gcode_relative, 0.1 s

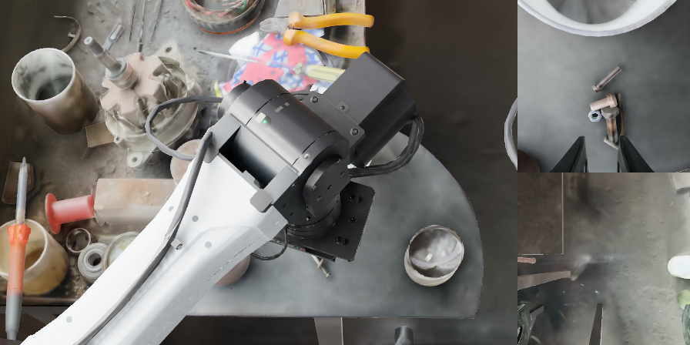R 277 -276 306, 47 0 -89, -2 -100 -1, 98. L 238 24 244, 13 -2 -99, -31 -95 -3, 21. Camera 3 -8 905, 41 12 -91, 3 -99 -11

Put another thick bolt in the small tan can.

T2 G91 G1 X0.4 Y-0.1 Z-2.3 A0.2 B0.4 C0.9 S22.0
